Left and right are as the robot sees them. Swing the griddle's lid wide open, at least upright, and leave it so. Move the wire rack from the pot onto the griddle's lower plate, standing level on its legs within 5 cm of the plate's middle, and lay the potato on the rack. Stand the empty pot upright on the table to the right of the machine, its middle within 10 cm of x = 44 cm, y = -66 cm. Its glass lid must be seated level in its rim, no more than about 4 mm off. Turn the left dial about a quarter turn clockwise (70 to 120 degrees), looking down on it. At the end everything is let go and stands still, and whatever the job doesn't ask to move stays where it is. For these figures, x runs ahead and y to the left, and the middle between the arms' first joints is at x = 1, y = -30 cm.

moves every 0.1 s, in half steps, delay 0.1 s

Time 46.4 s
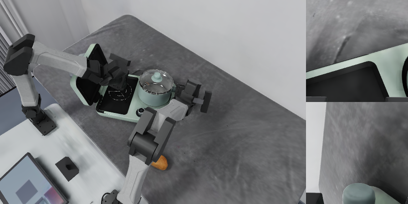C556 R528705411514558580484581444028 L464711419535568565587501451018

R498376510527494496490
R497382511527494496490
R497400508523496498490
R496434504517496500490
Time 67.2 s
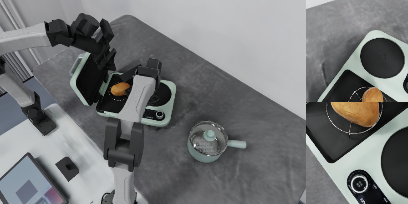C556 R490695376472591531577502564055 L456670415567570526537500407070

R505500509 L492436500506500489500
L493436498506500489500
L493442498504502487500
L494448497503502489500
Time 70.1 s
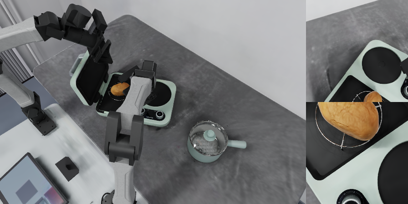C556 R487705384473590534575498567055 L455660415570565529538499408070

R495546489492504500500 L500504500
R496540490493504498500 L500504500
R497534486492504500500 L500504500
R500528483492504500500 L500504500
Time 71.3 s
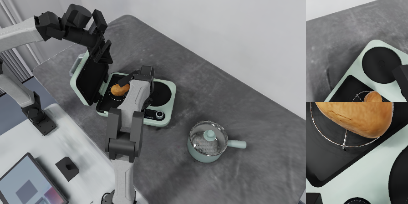C556 R485712383473591531576501565029 L455660415570565529538499408070

R504502499500500500471
R501502499500500500471
R501502499500506500490
R501502499500512500490
R501502499500526500490
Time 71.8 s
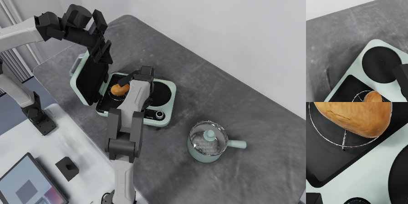C556 R485712383473591531577501564029 L454660415570565529538499408070

R501502499500538500490
R504502499497548500490
R503502497497552500490
R504502499497554500490
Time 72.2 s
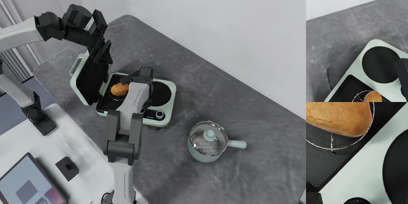C556 R485712383479591537587501549029 L454660415570565529538499408070

R503502497496556501490
R503502497496556501490
R503502497496558501490
R503502497497558500490
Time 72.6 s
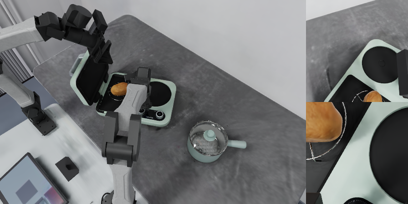C556 R486712383489591540597501525029 L454660415570565529538499408070

R503502497499558501490
R501502496499558501490
R501502496499558501490
R501502496499558501490
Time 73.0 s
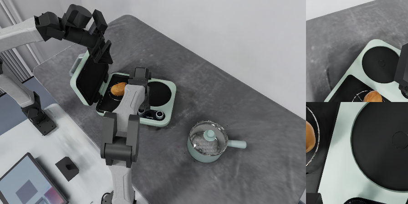C556 R486712384500591542600501497029 L454660415570565529538499408070

R501502496499558501490
R501502496499556501490
R499502496497556503490
R499502496497558503490
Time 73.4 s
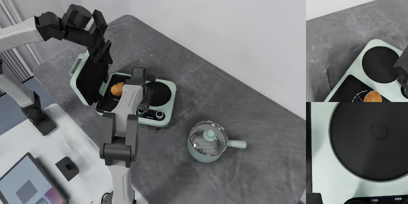C556 R486712384512591540595501469029 L454660415570565529538499408070

R500502497497558503490
R499500499497558503490
R497500500497558503490
R497502500499556504490
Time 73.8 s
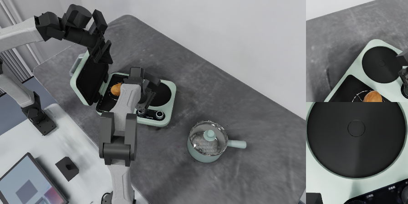C556 R487712383523590536583501444029 L454660415570565529538499408070

R497502500499556504490
R497502500499546504490
R496502501499536504490
R494502500497522506490
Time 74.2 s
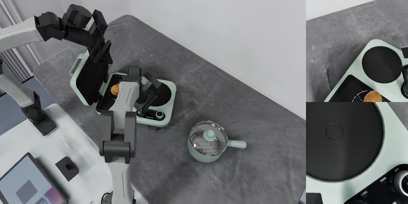C556 R487712383531590529566501425029 L454660415570565529538499408070

R494502500496514504490
R493502501496508504525
R494502503496504504525
R493502501496502504524
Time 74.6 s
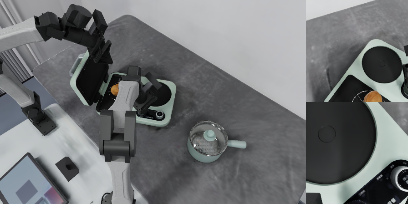C556 R487712382534591526560501420040 L454660415570565529538499408070

R494496508
R494490511
R496490513
R496492510
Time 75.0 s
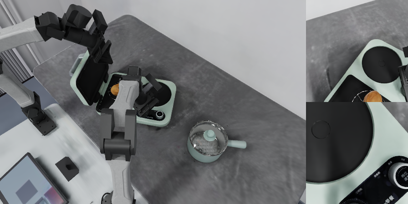C556 R487713382533591523559499419055 L454660415570565529538499408070

R496494504
R497482503504498501500
R499470501508498500500
R500438506518500499500
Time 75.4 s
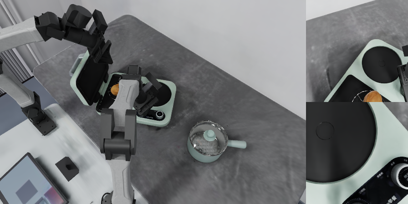C556 R487712383532592524560500420055 L454660415570565529538499408070

R500408508527500499500
R492372497527500499513
R482352484523500500513
R475354480518498499512
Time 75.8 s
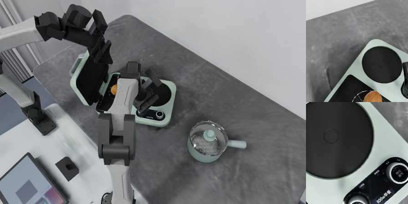C556 R486702382532590529559505420065 L454660415570565529538499408070

R471362484517500498500
R482404490514500497500
R493442498514502497500
R504470496509502497500
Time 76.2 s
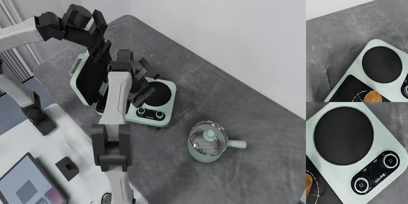C556 R481686380531589533561509421073 L454660415570565529538499408070

R507478493506502497500
R506478494506502497500
R506478494507502496500
R506478494507502496500
R506482494506502497500
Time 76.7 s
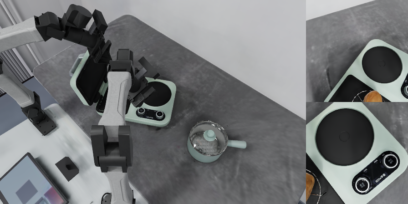C556 R481684379531589535560510421073 L454660415570565529538499408070

R504492496
R501504499
R501508499
R500508500
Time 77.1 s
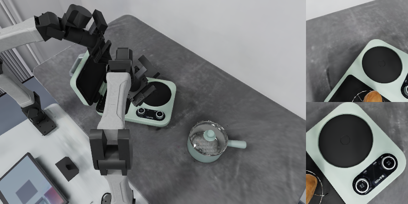C556 R482681379532587537560511421073 L454660415570565529538499408070

R500508500
R500508500
R500508500
R500508500
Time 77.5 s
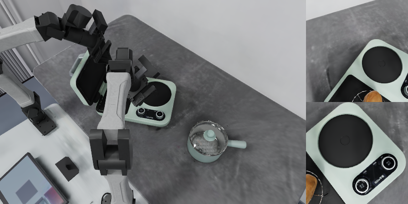C556 R482681379532587537560511421073 L454660415570565529538499408070

R500508500
R500508500
R500508500
R500508500
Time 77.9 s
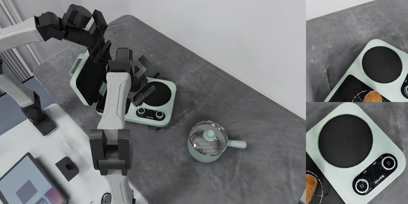C556 R482681379532587537560511421073 L454660415570565529538499408070

R500508500
R500506500
R500506500
R500504500
